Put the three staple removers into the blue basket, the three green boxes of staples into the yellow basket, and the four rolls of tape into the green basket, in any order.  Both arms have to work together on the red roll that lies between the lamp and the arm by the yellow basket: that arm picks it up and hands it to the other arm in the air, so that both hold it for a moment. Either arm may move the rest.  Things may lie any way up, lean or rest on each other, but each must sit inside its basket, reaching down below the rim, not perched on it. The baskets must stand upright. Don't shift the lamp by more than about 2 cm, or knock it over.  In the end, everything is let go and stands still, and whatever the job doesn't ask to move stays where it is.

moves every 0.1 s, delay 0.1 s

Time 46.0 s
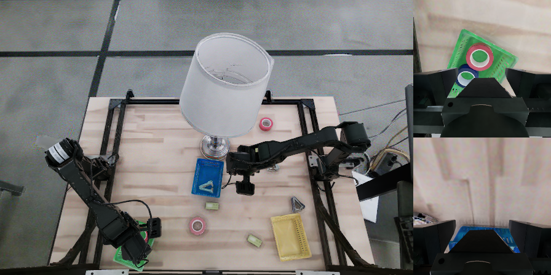C566 R532750320469595502493500400073 L437747264497600499599503511078

R513502507499501499500
R512502508
R512501509500501498500
R512502509
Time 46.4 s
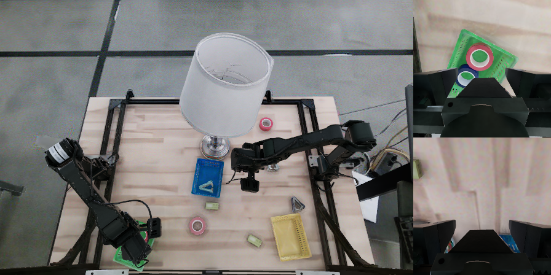C566 R537751323470595502492499400073 L437747264497600499599503511078

R512502509
R511502510500501499500
R510501510
R511501511499501498500
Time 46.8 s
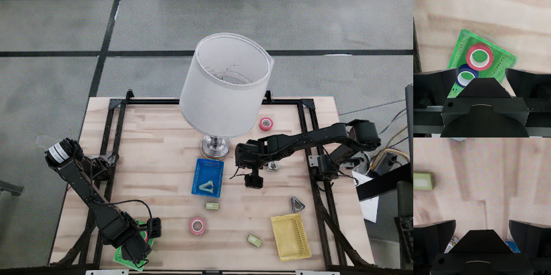C566 R541751326471596502491500400073 L437747264497600499599503511078

R511501511
R511501510500501498500
R510501510
R509501512
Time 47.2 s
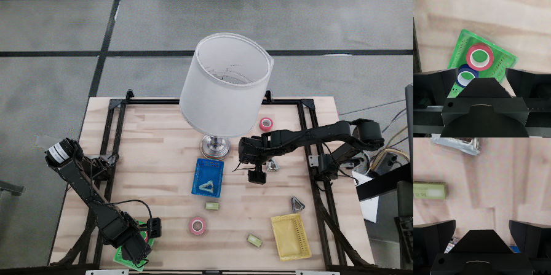C566 R545751330473596502490499401073 L437747264497600499599503511078

R509501513500501499500
R509501512
R508501512500501498500
R508501513
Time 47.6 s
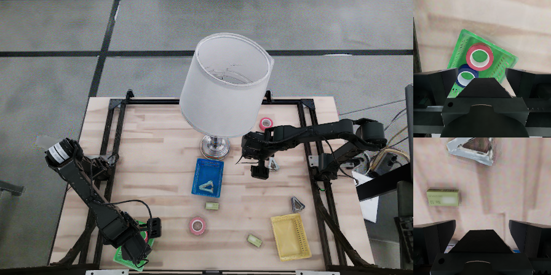C566 R549751335475597502489499401073 L437747264497600499599503511078

R507501513
R506502513500500499500
R506502513499501498500
R506501512
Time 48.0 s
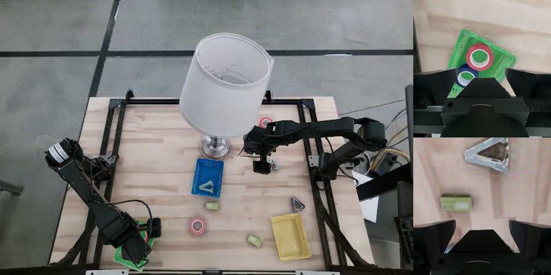C566 R551752340476597502488499401073 L437747264497600499599503511078

R504501508
R502503507
R502503508500500499500
R502504509
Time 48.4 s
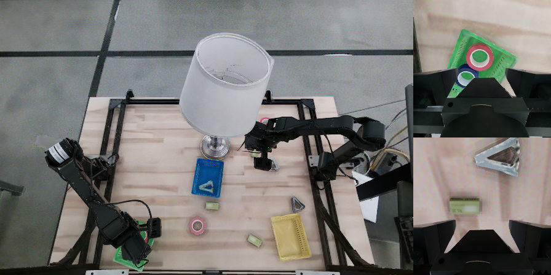C566 R553753344477597501487498401073 L437747264497600499599503511078

R501504508
R501504507
R501503506500501499500
R502503506
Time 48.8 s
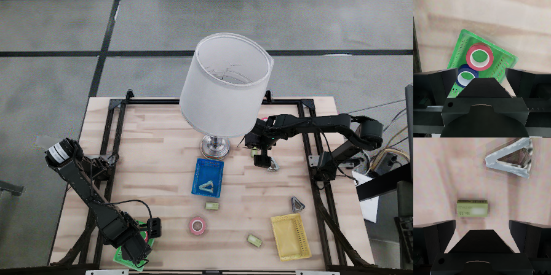C566 R553754347478598501487498401073 L437747264497600499599503511078

R501502505
R501502505
R501502504
R501503503
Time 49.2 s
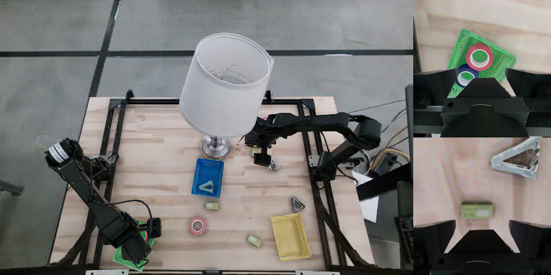C566 R554755349479598501486498401073 L437747264497600499599503511078

R500505502
R500505501
R500505501
R500505502
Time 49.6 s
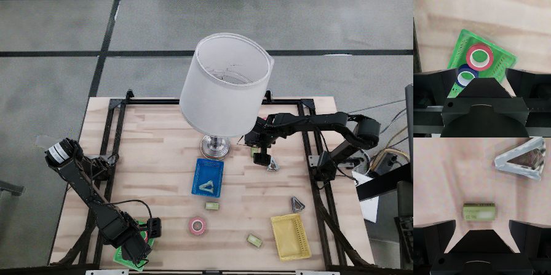C566 R554756349479598501486498401073 L437747264497600499599503511078

R500506502
R500505502500500499500
R500505501
R500503501
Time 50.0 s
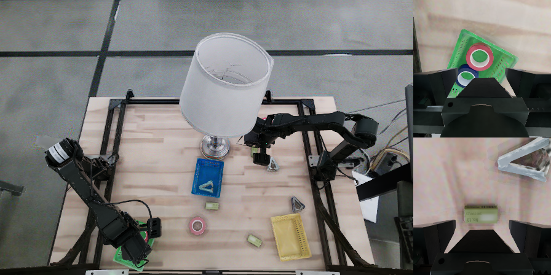C566 R554758350479598501486498401073 L437747264497600499599503511078

hold
hold
hold
R500503500
R499506500
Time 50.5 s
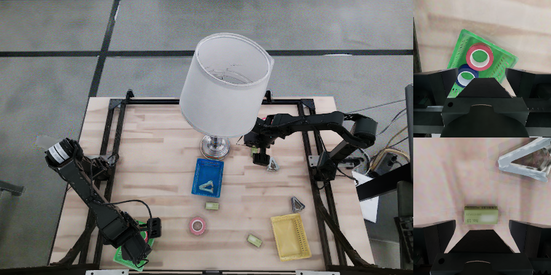C566 R554759350479598501486498401073 L437747264497600499599503511078

R499510501
R500512501
R500508500
R500506500500500500460
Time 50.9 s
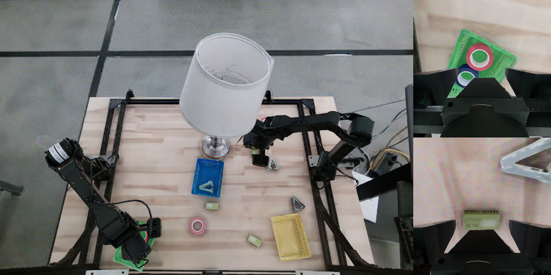C566 R553763350479598501486498401073 L437747264497600499599503511078

R499507500500500500460
R500505500500500499460
R500502500500500500460
R500502500500500500460
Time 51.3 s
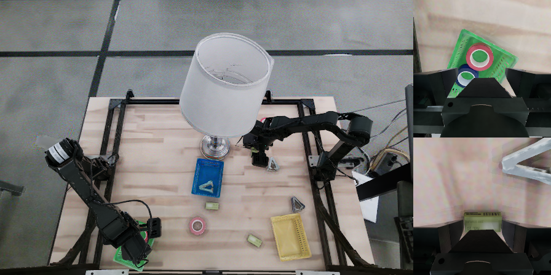C566 R553764350479598501486498401051 L437747264497600499599503511078

R501502500499500499460
R501498500
R501494500
R501490498
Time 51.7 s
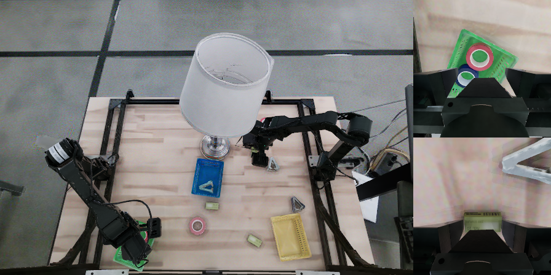C566 R553764350480598501487498401051 L437747264497600499599503511078

R502486496
R502485495
R501489497
R501491495
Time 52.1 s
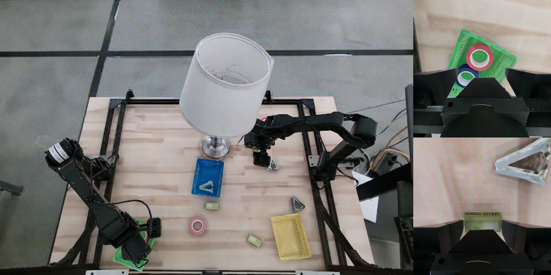C566 R554759349480598501487498401051 L437747264497600499599503511078

R502491492
R501494494
R500498498
hold
